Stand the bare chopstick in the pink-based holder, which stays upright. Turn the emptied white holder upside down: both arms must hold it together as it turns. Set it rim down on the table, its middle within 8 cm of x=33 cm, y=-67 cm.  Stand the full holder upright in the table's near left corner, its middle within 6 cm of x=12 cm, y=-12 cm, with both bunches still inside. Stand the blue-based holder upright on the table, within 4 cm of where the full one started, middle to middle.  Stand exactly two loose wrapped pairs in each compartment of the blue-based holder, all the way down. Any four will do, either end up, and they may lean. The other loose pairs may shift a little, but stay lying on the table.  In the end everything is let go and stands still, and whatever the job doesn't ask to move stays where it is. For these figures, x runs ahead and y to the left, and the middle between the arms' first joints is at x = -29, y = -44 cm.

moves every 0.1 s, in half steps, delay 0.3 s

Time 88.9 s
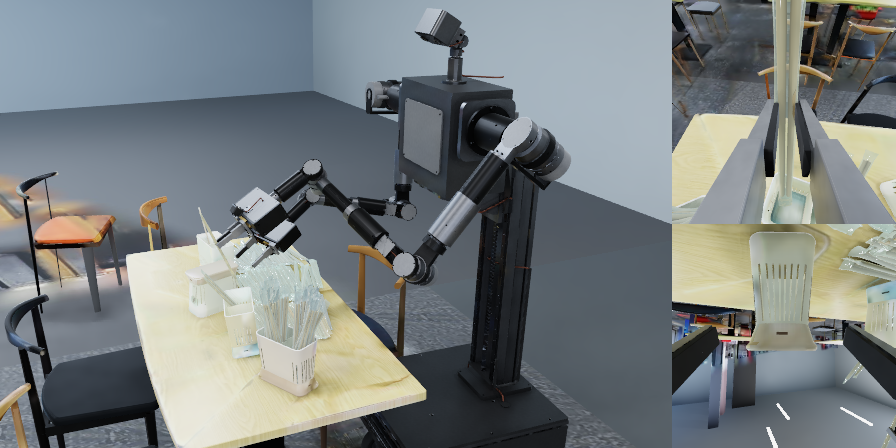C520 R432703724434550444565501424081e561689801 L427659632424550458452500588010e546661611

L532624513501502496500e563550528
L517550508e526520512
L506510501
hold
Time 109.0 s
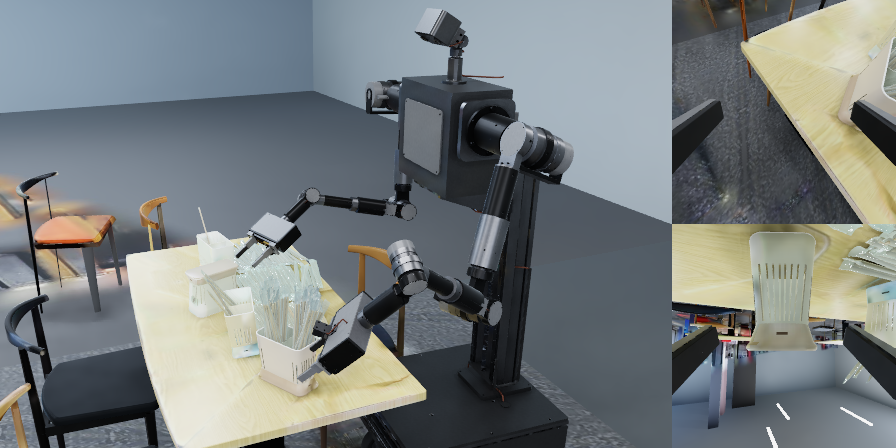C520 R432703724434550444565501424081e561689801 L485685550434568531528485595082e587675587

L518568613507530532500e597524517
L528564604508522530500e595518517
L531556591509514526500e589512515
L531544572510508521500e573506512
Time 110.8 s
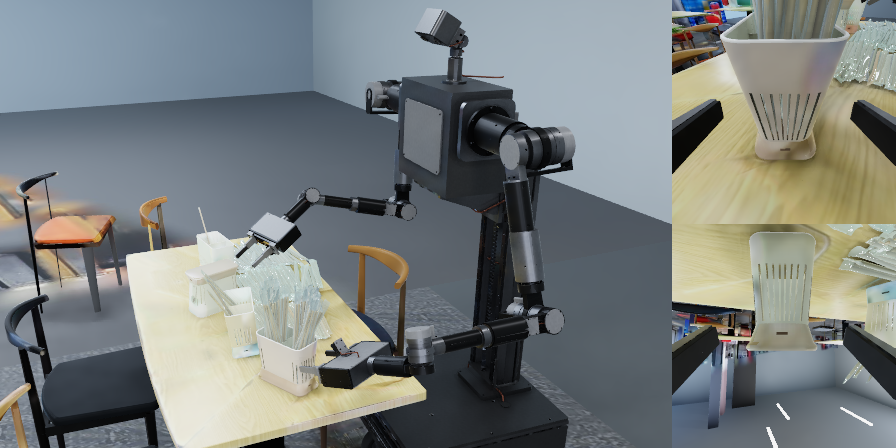C520 R432703724434550444565501424081e561689801 L487709593426531560563501578082e619683594

L488504510
L488504510
L485506513
L485506513
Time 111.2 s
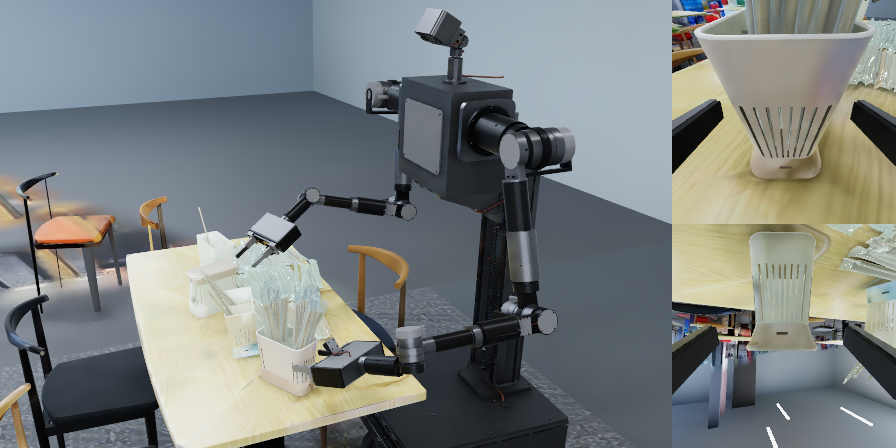C520 R432703724434550444565501424081e561689801 L483711597426531560563501577082e616683595

L485506511
L487504512
L487504512
L492502507
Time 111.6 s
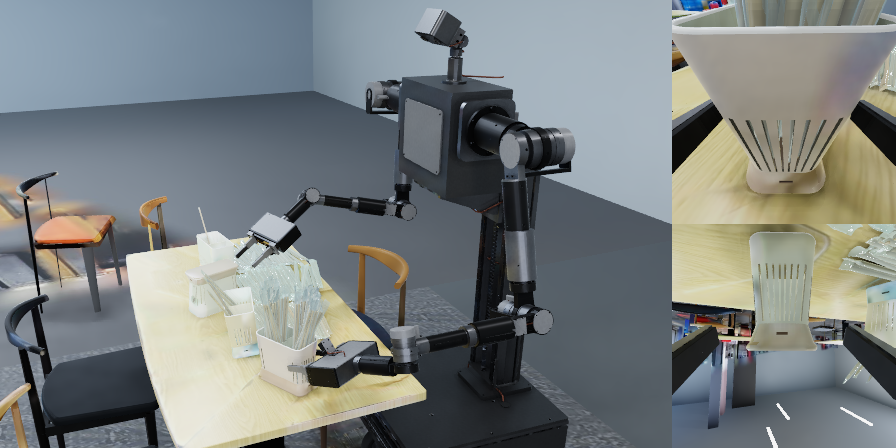C520 R432703724434550444565501424081e561689801 L480712599426531560563500578082e614684596

L497500503
L495502503
L498500502500502500460
L500500500500502500460
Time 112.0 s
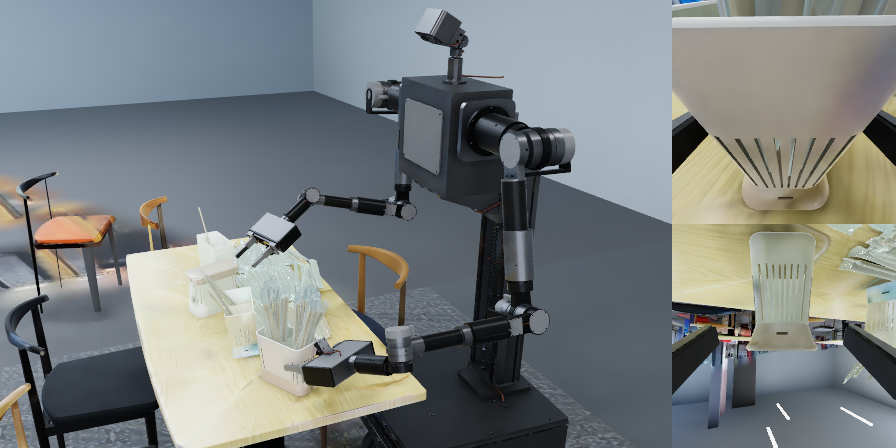C520 R432703724434550444565501424081e561689801 L478713600426531560563500578082e612684597

L498500500500500500460
L500500500500500500460
L500500500500500500460
L500488500
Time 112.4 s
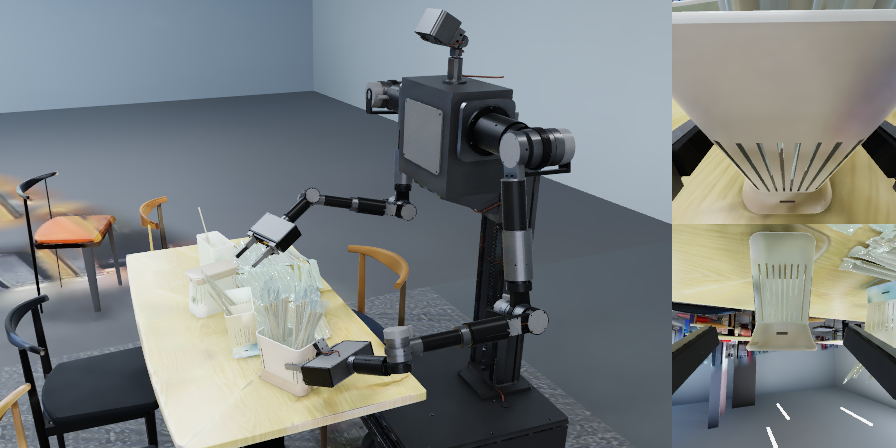C520 R432703724434550444565501424081e561689801 L478713601426531560563501577069e612684597

L500476500
L500472500
L498470502
L498480500
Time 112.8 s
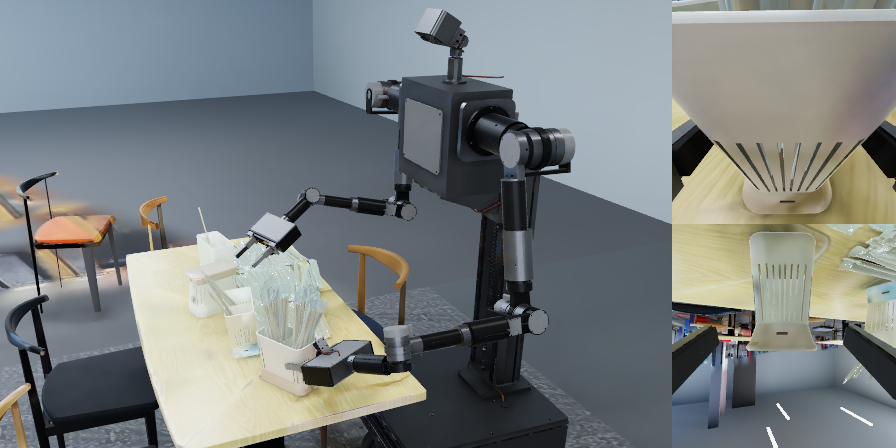C520 R432703724434550444565501424081e561689801 L478712601427532561564500577069e612684597

L500492500
hold
hold
hold
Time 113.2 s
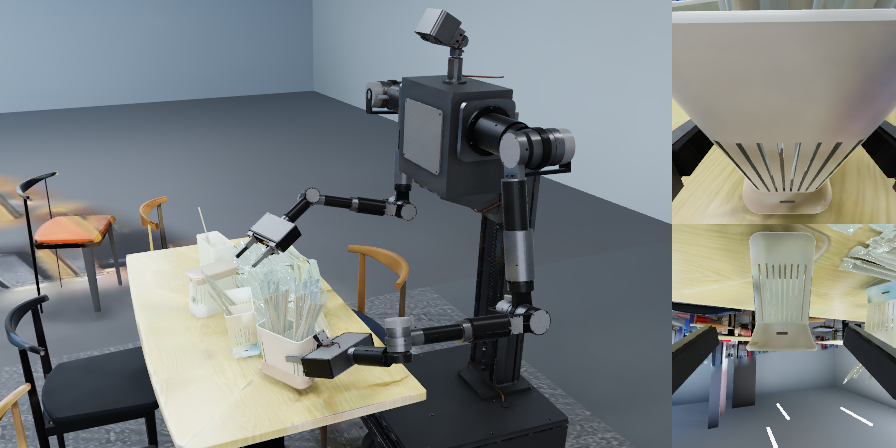C520 R432703724434550444565501424081e561689801 L478708601427532560564500577069e613684596

L510500500e505502505
L544506504500506500490e521506515
L586512509502514498490e537508527
L617512509502516500490e552510536
L635512509500518500490e560508544
L643510509500518500490e562506544
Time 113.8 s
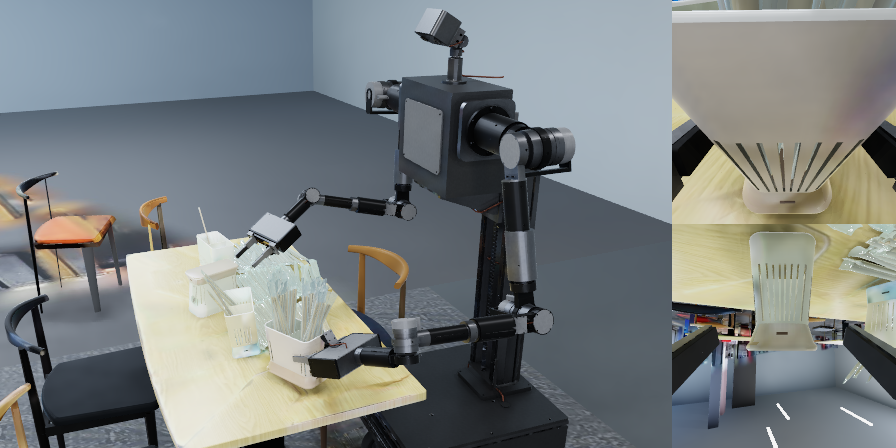C520 R432703724434550444565501424081e561689801 L489710602431532565568499573069e618684599

L633506509500514502490e559502541
L611504508500512500490e548500535
L567502504500508500490e526500520
L522500501e510500508
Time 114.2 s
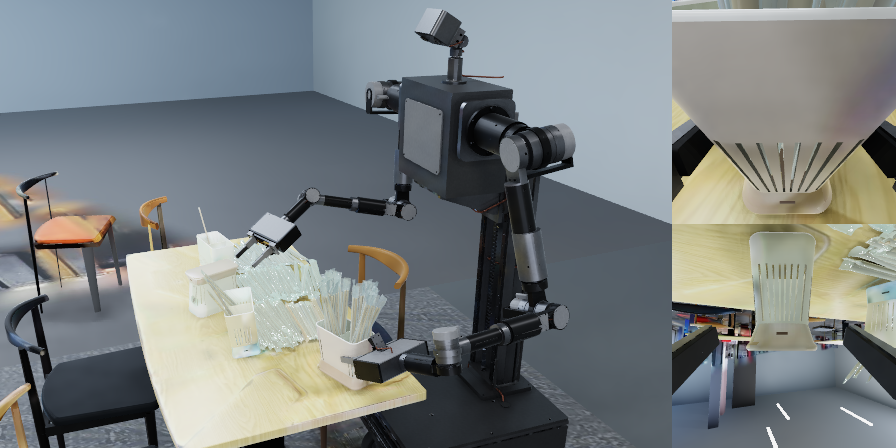C520 R432703724434550444565501424081e561689801 L519711605441532574578500563069e628686607

hold
hold
hold
hold
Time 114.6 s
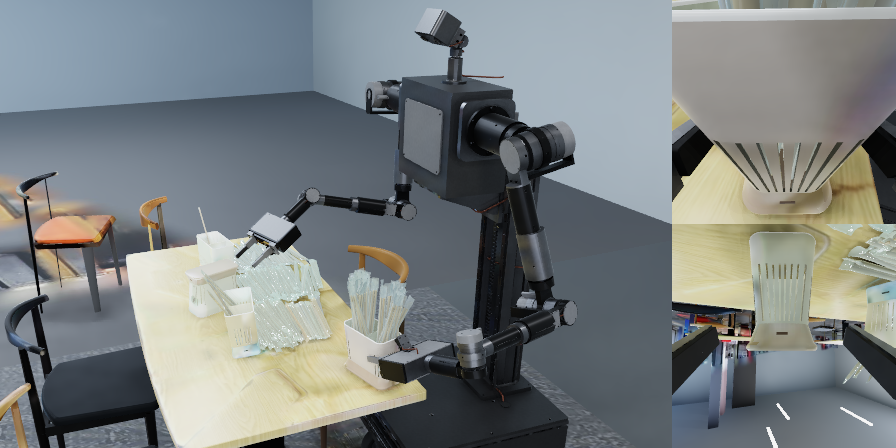C520 R432703724434550444565501424081e561689801 L527711605443532576580500560069e633686610

L500508500
L500514500
L500512502
L500510502
L500506500500500500514
L500502500500500500514
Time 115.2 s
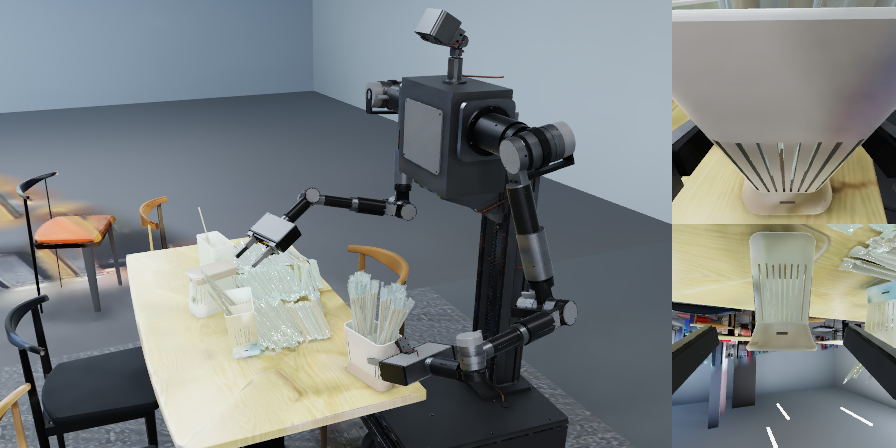C520 R432703724434550444565501424081e561689801 L527713605443532576580500560069e633686610

L500502500500500500510
hold
hold
hold
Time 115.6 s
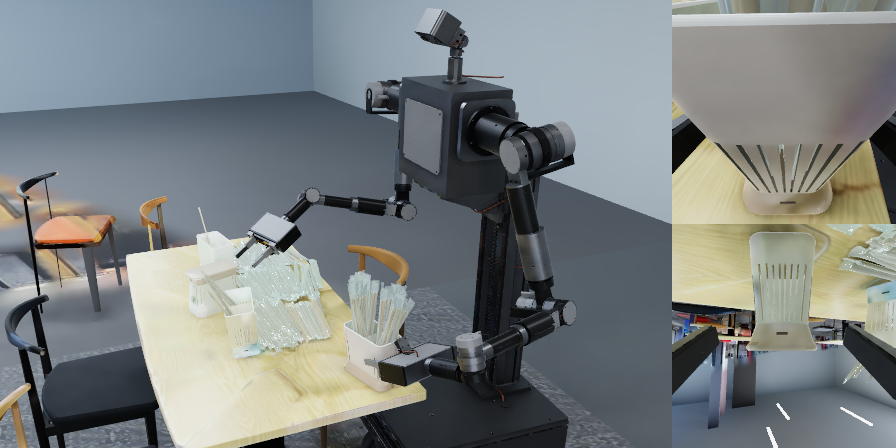C520 R432703724434550444565501424081e561689801 L527713605443531576580501560082e633686610

L506494493
L512486484
L514484483
L514482483
L512484482
L509488486
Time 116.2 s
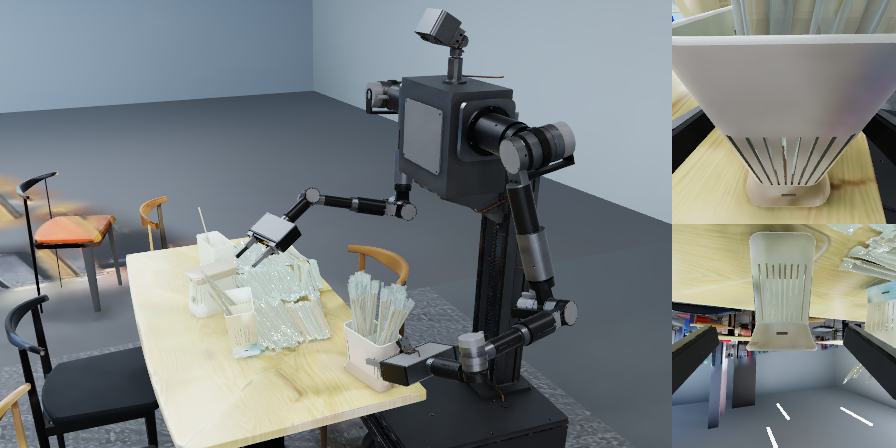C520 R432703724434550444565501424081e561689801 L528711603443531576580501560082e633685609

L511486486
L514484485
L512484482
L512484482
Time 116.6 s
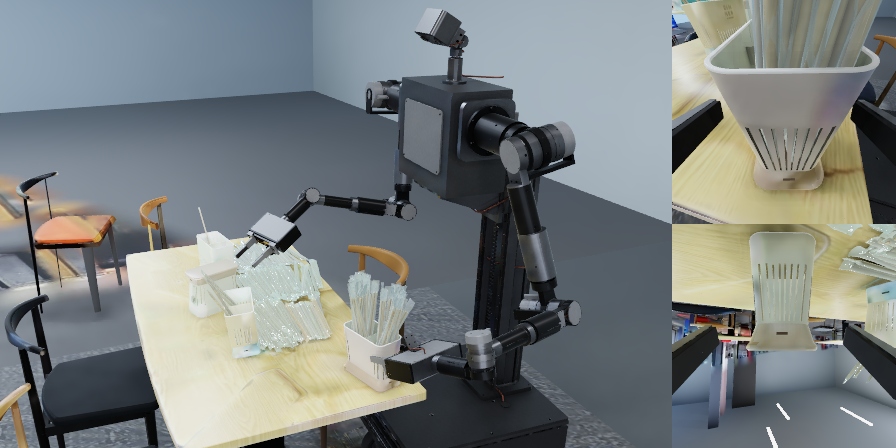C520 R432703724434550444565501424081e561689801 L531707600443531576580501560082e635685607

L514484483
L511488486
L504496493
hold
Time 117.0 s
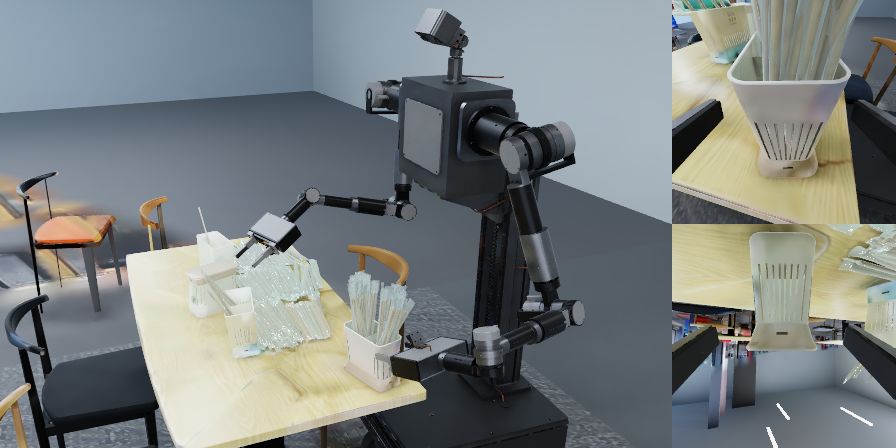C520 R432703724434550444565501424081e561689801 L534704596443531576580501560082e636684605

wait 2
L498504489498500498500e495500497
L494516464495500493500e473500484
L485528429490498488500e444500467
L477532401487498483500e418496452
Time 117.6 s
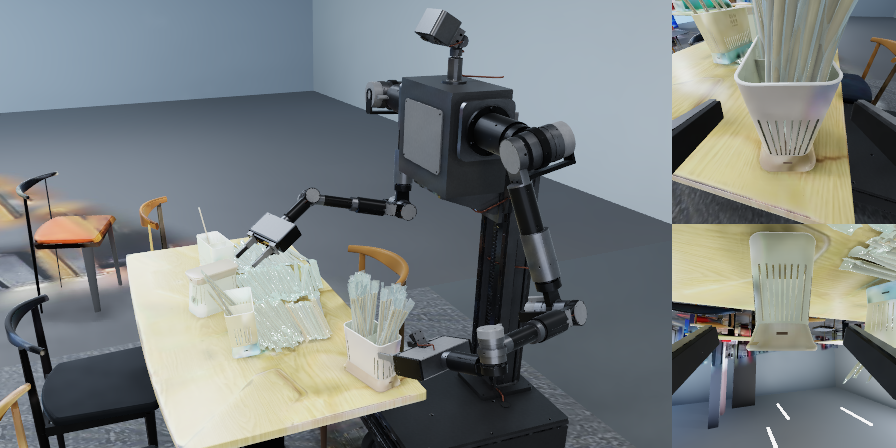C520 R432703724434550444565501424081e561689801 L534703595443532576580500560082e634683602

L475526382489498477500e395486438
L475512372491498476500e382474429
L479492373495498474500e375458426
L484472384502498474500e375444426
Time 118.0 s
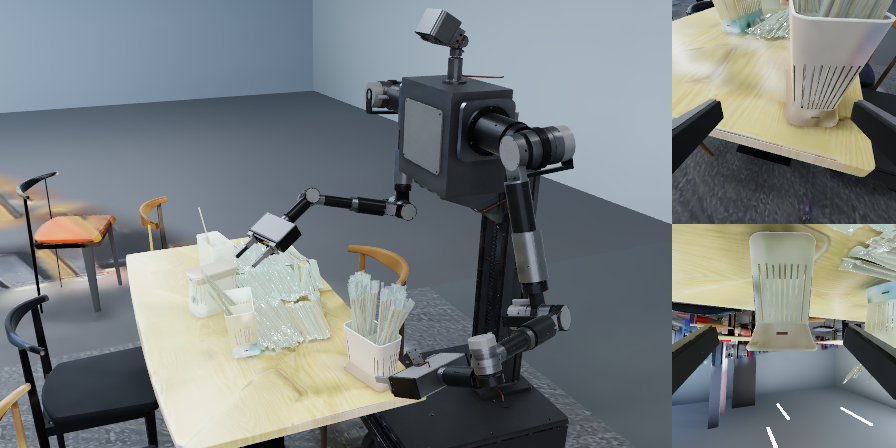C520 R432703724434550444565501424081e561689801 L531711575448546572579493561082e619681593

L488452403507500475500e381430427
L493438427513502476500e392420431
L495428446514504481500e406416441
L497422465516508485500e423418448
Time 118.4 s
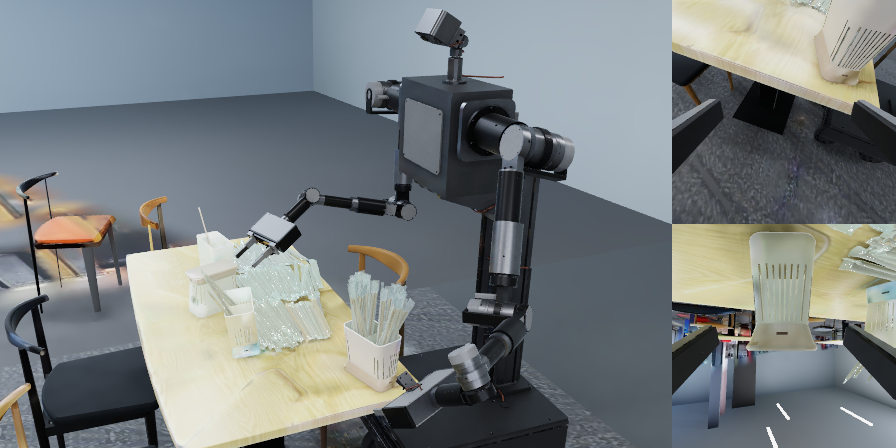C520 R432703724434550444565501424081e561689801 L530707551460555573576475561082e594670578

L500426480515508489500e441428459
L501440486512506492500e459444471
L498464491507504495500e477466483
L498486498e491488494
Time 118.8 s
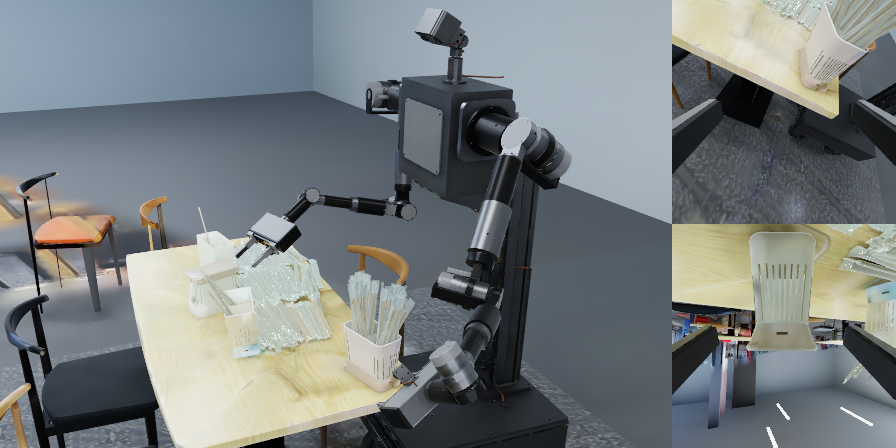C520 R432703724434550444565501424081e561689801 L531692543471551581574458553082e578655568

hold
hold
hold
hold
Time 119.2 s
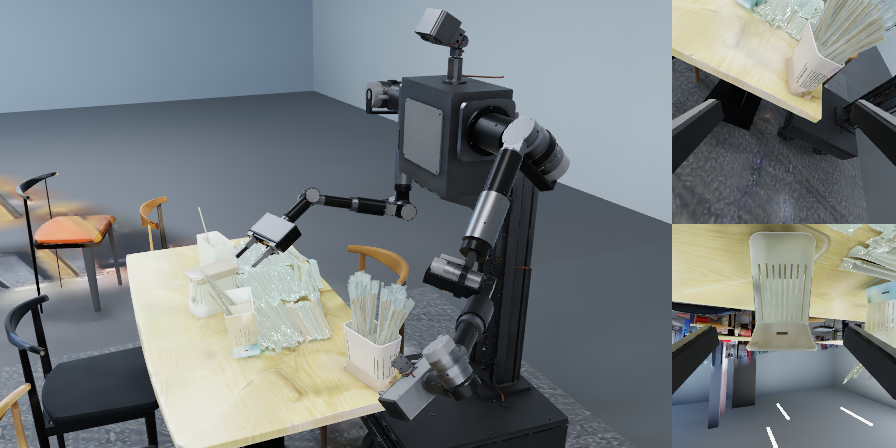C520 R432703724434550444565501424081e561689801 L531688542474549583574455550082e573649565

L486504507e493502505
L447518527496506499500e476502515
L397534557492512500500e454502531
L358542590489518502500e436502548
L328544620487522505500e424498559
L312538649482524508500e415494572
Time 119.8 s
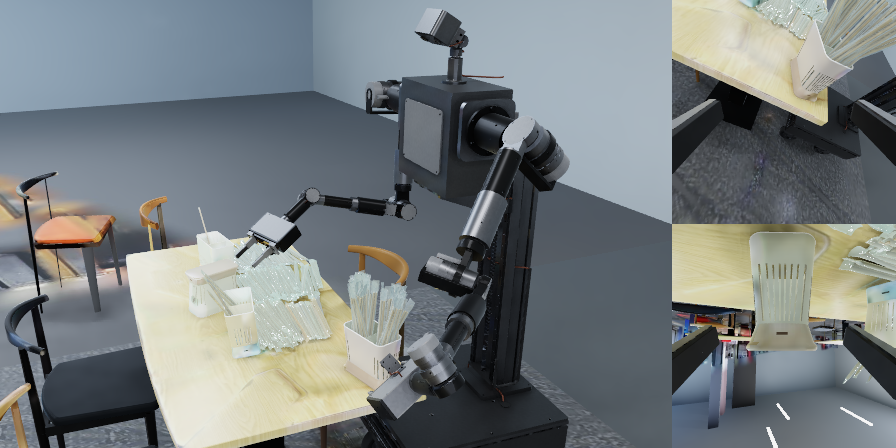C520 R432703724434550444565501424081e561689801 L519692547477552582576456549082e568649569

L308528675481526512500e411488581
L317516693480528516500e412478585
L334502699480528518500e420472587
L356490692482524519500e429468581
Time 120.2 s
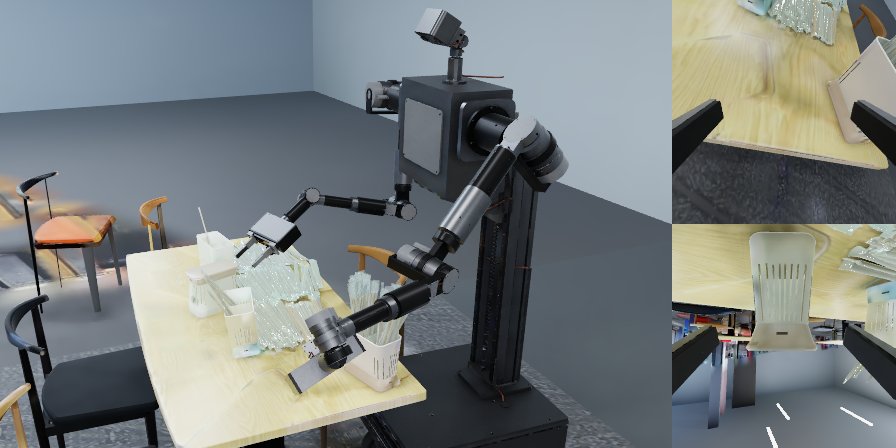C520 R432703724434550444565501424081e561689801 L479701578486562578585468541082e551647583

L388482666484520517500e443470572
L422482630489516514500e459476555
L456488578494510509500e477484532
L486496528e491494512
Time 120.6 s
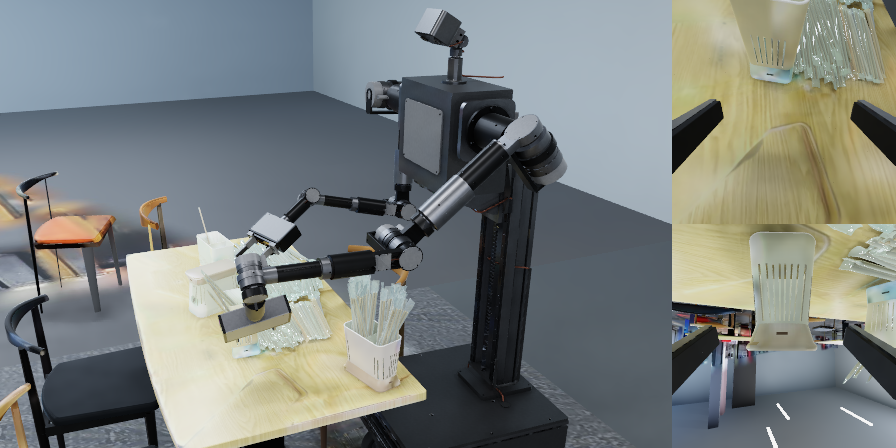C520 R432703724434550444565501424081e561689801 L447700617490570570595486528082e537643598

L499500506
hold
hold
hold
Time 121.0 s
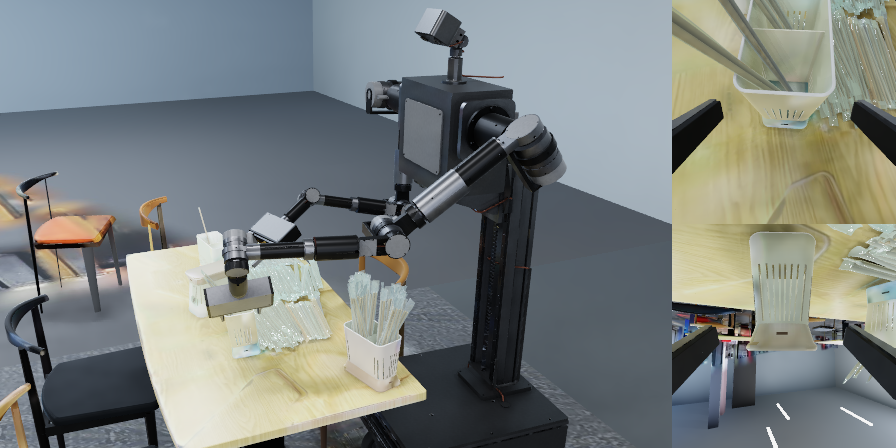C520 R432703724434550444565501424081e561689801 L441698627490572569596490524082e533640604

L498506508
L496514518500498498500
L496518520
L498520520
L498520520
L498520520
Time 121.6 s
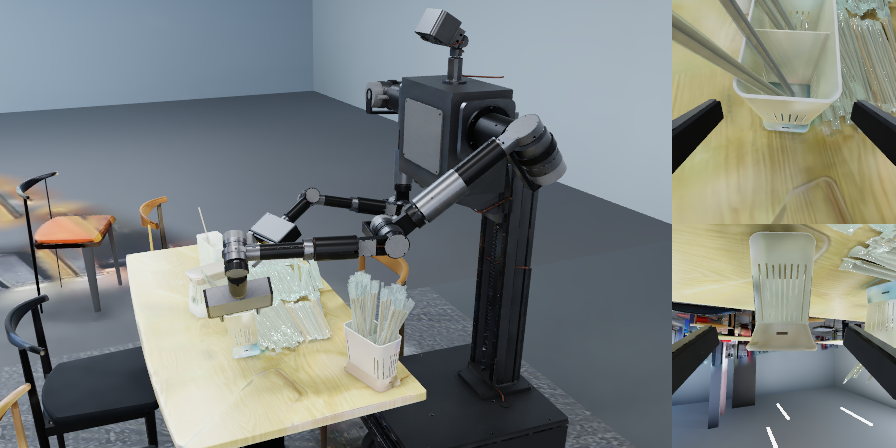C520 R432703724434550444565501424081e561689801 L440700630490572569596489526082e532640605

L498518520
L499512512
L500512510
L499514514
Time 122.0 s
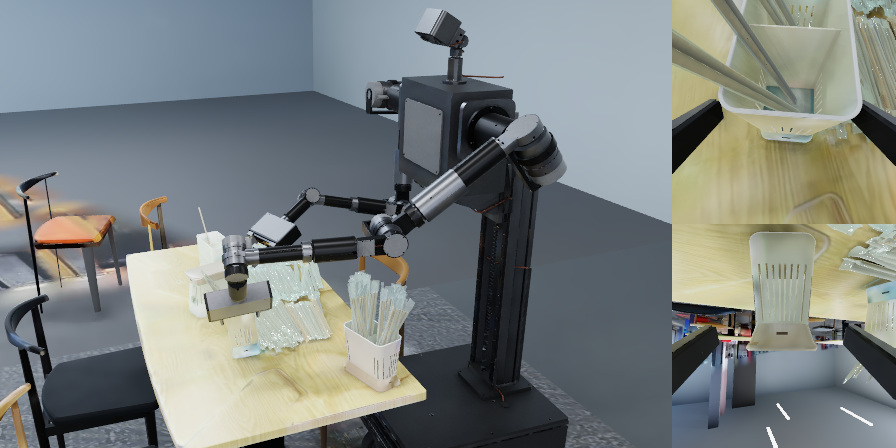C520 R432703724434550444565501424081e561689801 L440704634490572569596489526082e532641607

L499514516
L499514514e501502494
L499512512e502502492
L501514506
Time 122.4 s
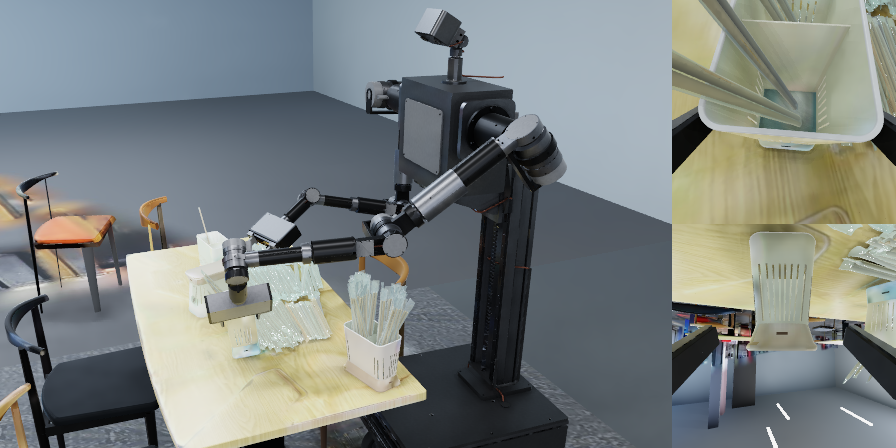C520 R432703724434550444565501424081e561689801 L439708637490572569596489526082e532641608

L501510506
L501506506
L499502504500500500460
L500500502500500500460
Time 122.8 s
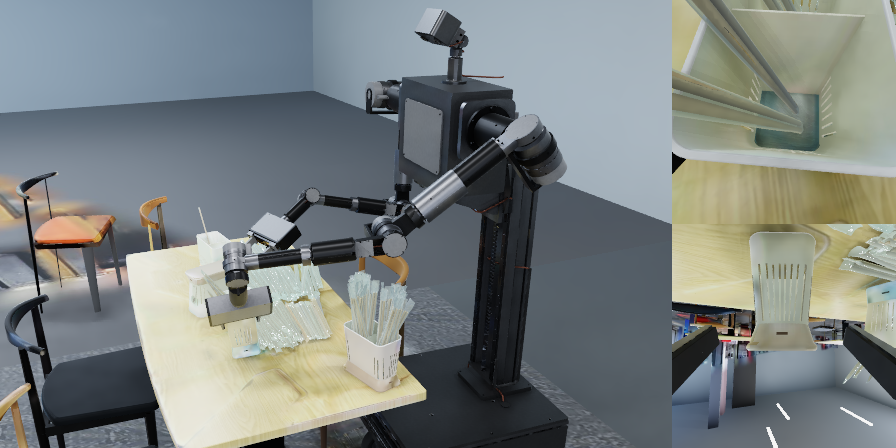C520 R432703724434550444565501424081e561689801 L439710638490572569596489526082e532641608

L500500500500500500460
L500500500500500500460
L500500500500500500460
L500488500
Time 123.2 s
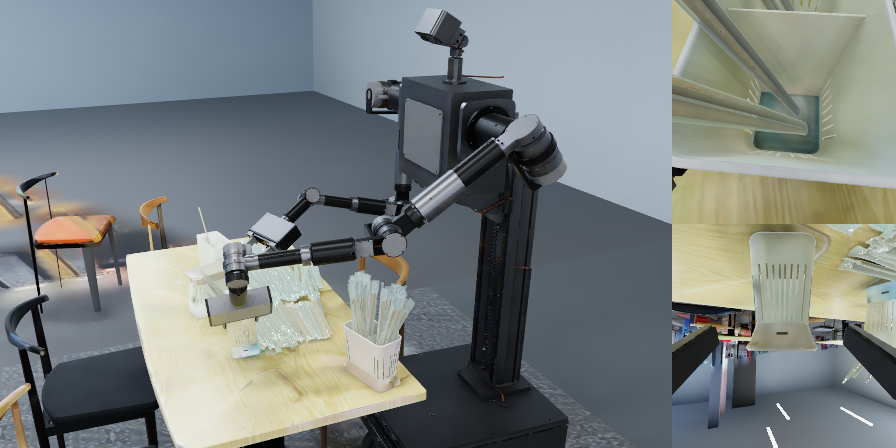C520 R432703724434550444565501424081e561689801 L439710639490572569596489526075e532641608

L500476500
L500474500
L500474500
L500484500
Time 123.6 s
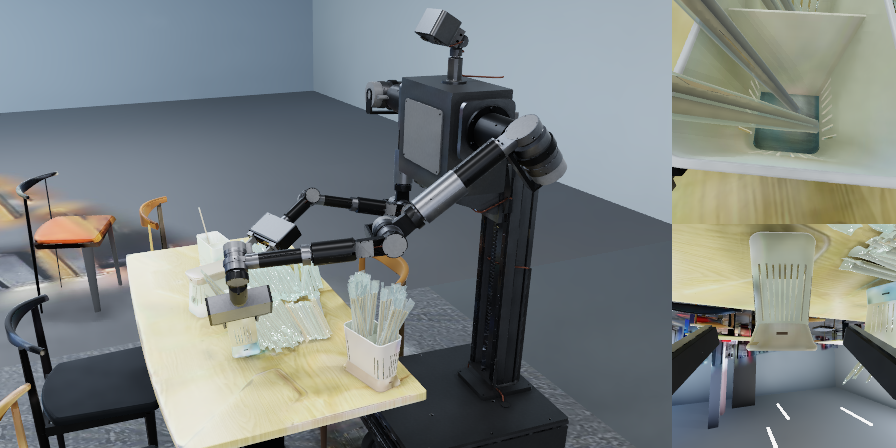C520 R432703724434550444565501424081e561689801 L439708639490572569596489526075e532642608

L500494500e503500488
L500500500e503498488
hold
hold
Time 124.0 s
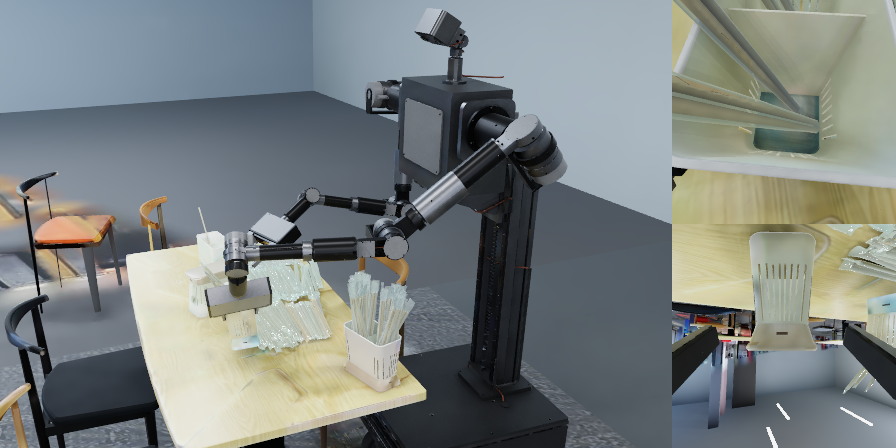C520 R432703724434550444565501424081e561689801 L439704640490572569596489525075e533643608

hold
L497498493e501498494
L494494472497498505490e505498477
L488486444494498511490e517500450
L488484424493498515490e522492429
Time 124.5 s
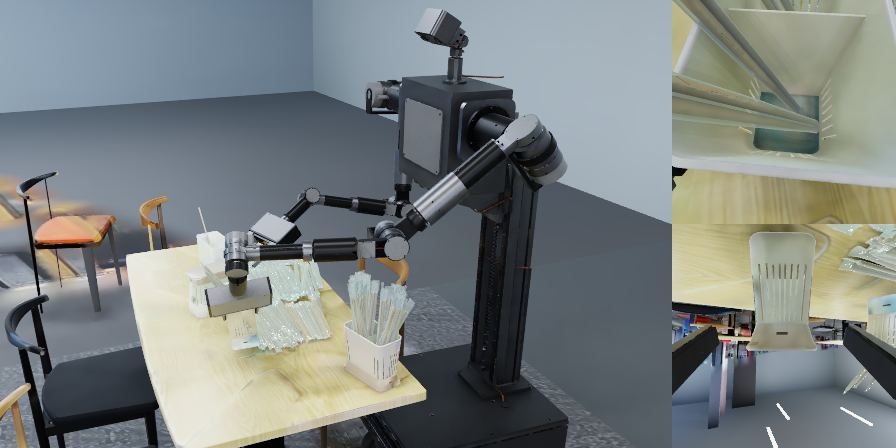C520 R432703724434550444565501424081e561689801 L439705639490572569596488525075e534643605

L495482409492498517490e533490415
L508484406490500516490e539484404
L522492409491502512490e547476398
L541500417494504509490e553470397
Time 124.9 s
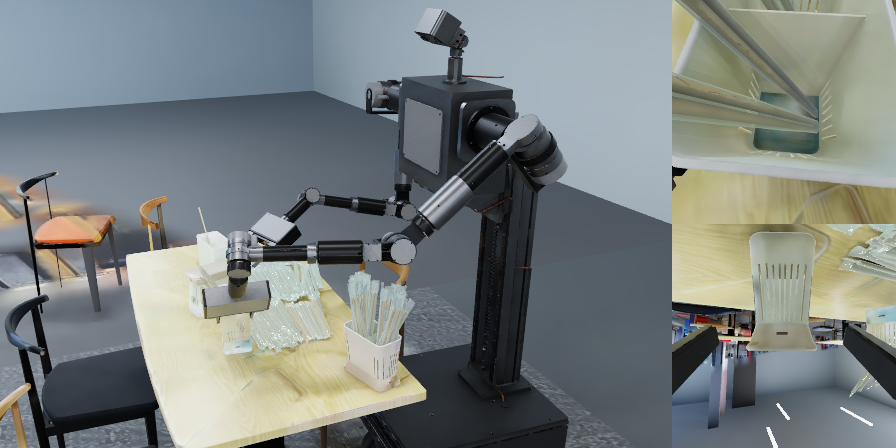C520 R432703724434550444565501424081e561689801 L436700624481573566596501527075e539641592

L557512424495504505490e563468399
L574524434496502499490e566464406
L586534443499500494490e568462414
L593538451502500492490e565460426
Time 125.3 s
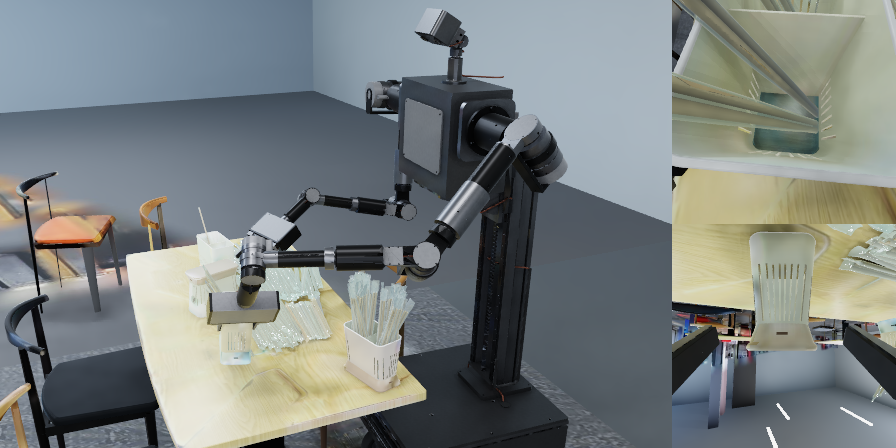C520 R432703724434550444565501424081e561689801 L444699608476573564596510525075e550635571

L591538456502498490490e560462439
L581534465503496488490e551468452
L565528475502496490490e538476467
L538516486e523486480
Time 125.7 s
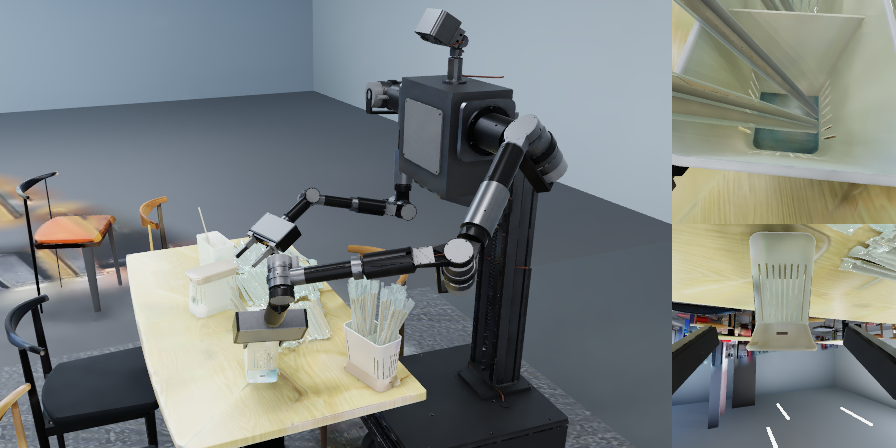C520 R432703724434550444565501424081e561689801 L462705598479573565597505526075e562628556

L516506493e510494494
hold
hold
hold
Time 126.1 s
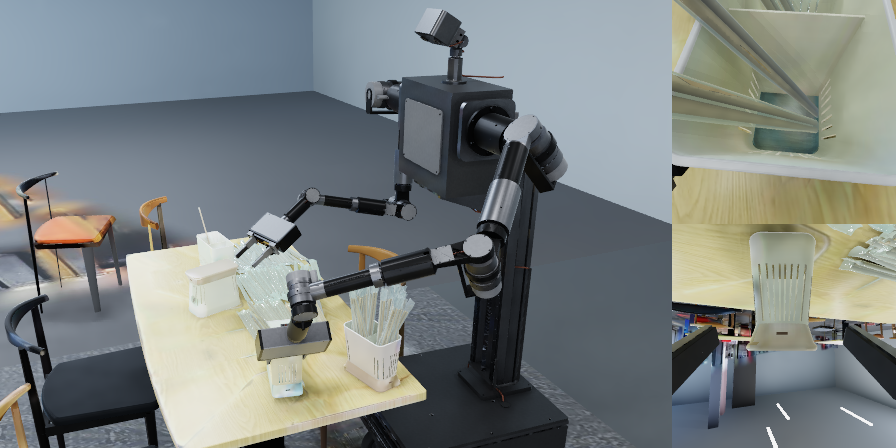C520 R432703724434550444565501424081e561689801 L471710595481574565596500527075e569624550

hold
L498502500
L500504500
L500504500
L500506500e510536510
L500506500e512544513
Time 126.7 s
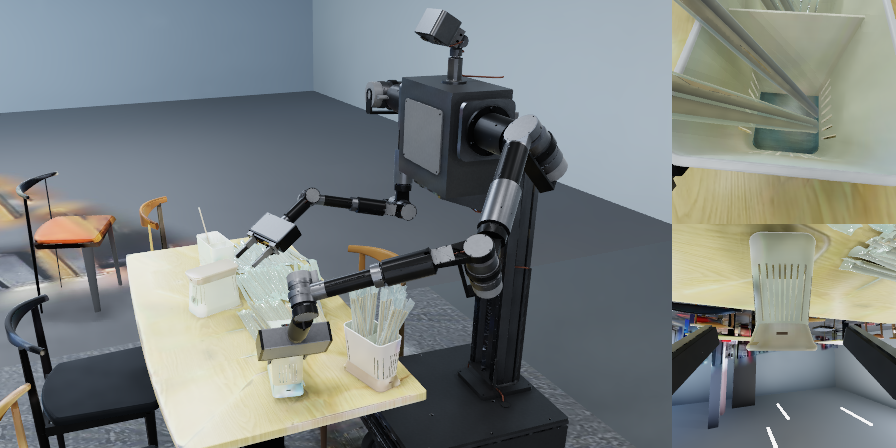C520 R432703724434550444565501424081e561689801 L471710595481574565596500527075e569625550

L497504503
L500506502
L500506500
Le504524509
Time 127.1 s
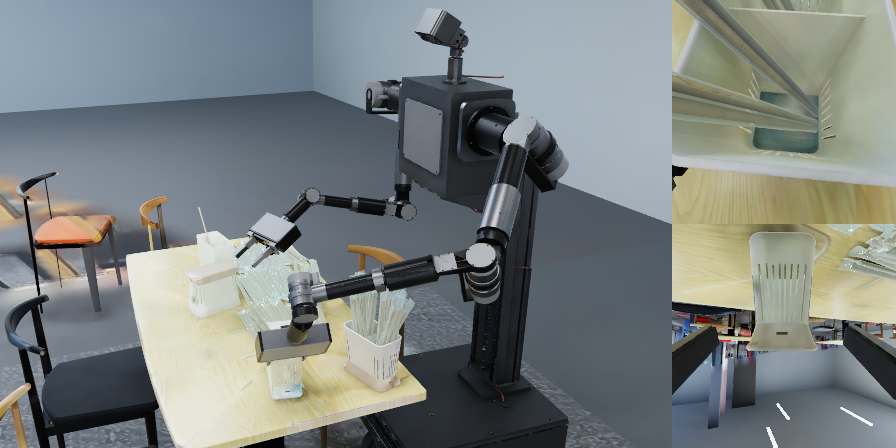C520 R432703724434550444565501424081e561689801 L471710595481573565596501528074e570630552

L500500502500500500514e507522508
L499502504502498500509
L502502498500500500506
hold
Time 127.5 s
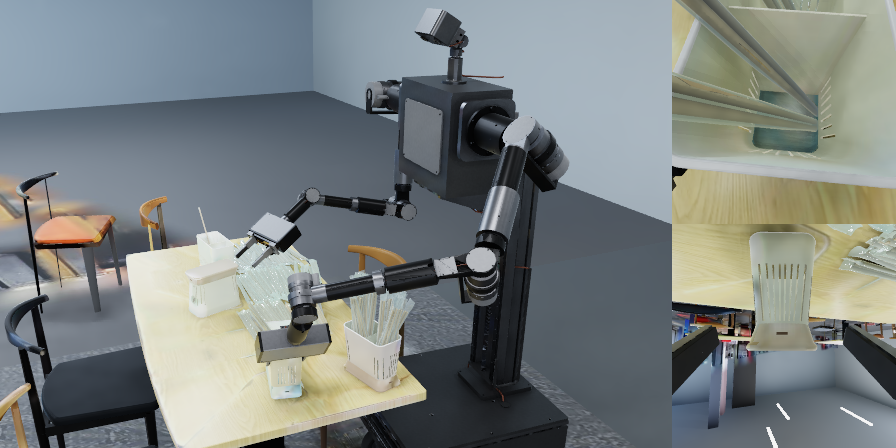C520 R432703724434550444565501424081e561689801 L471711595481573565596500528076e571632553

hold
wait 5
L511476449e507482487
L534422362e522446464
L537406348e527440463
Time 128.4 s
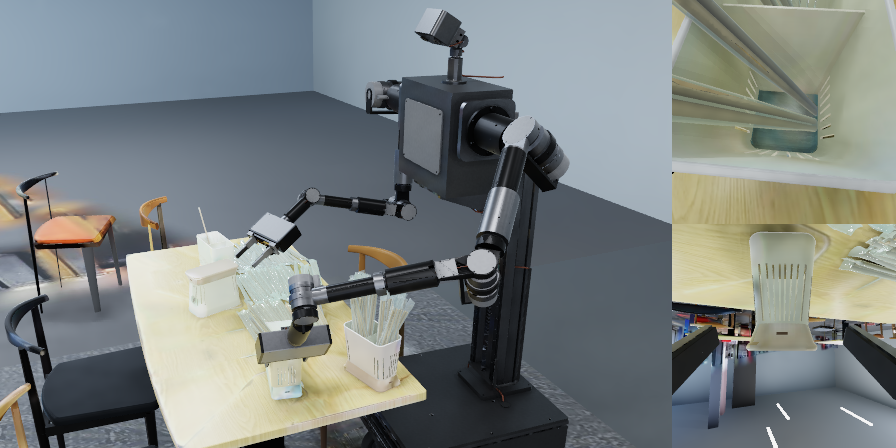C520 R432703724434550444565501424081e561689801 L471711595481573565596501528082e572631551

L515450423e514470483
L501490486
hold
hold
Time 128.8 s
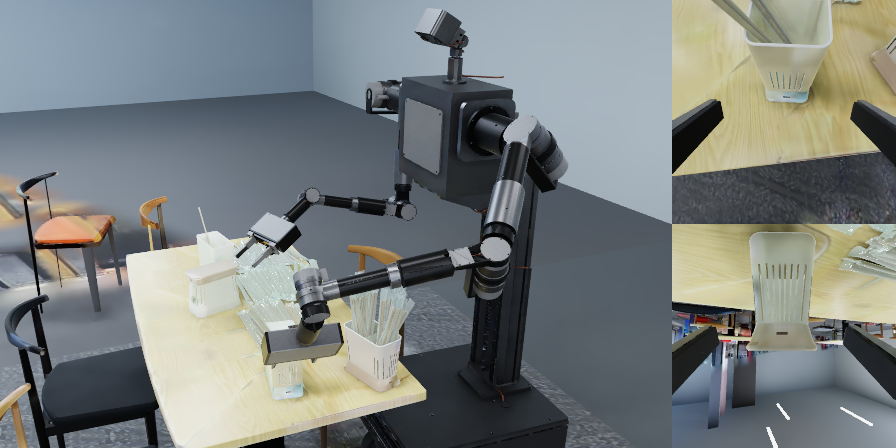C520 R432703724434550444565501424081e561689801 L477697571481573565596501528082e575624547

hold
hold
hold
hold
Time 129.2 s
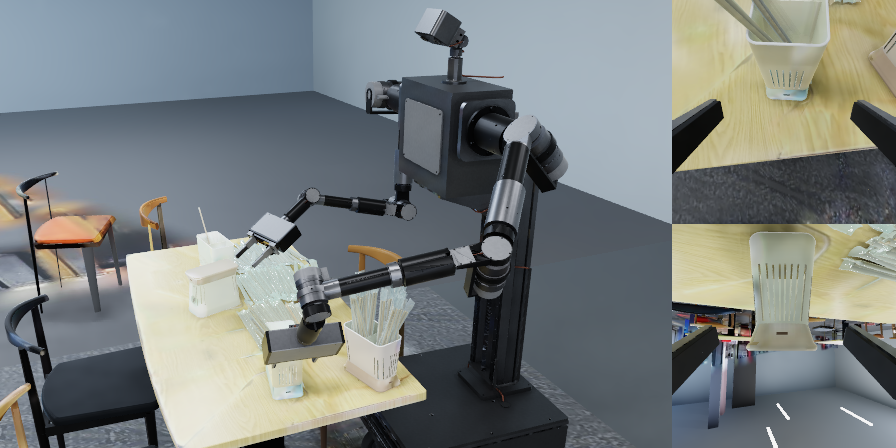C520 R432703724434550444565501424081e561689801 L477697572481573565596501528082e575624547

hold
hold
hold
hold
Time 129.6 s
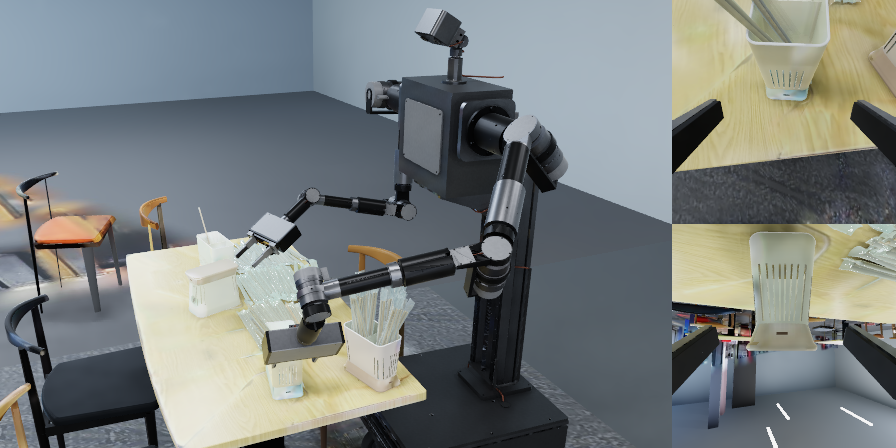C520 R432703724434550444565501424081e561689801 L477697572481573565596501528082e575624547

hold
hold
hold
hold
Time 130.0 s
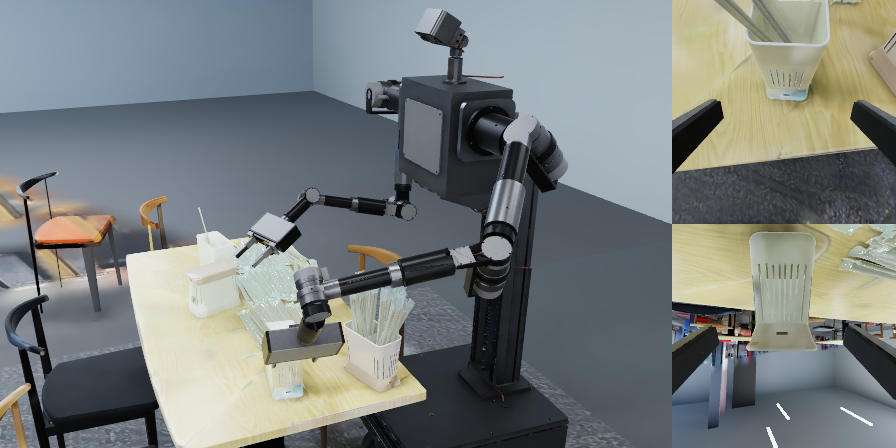C520 R432703724434550444565501424081e561689801 L477697572481573565596501528082e575624547

done
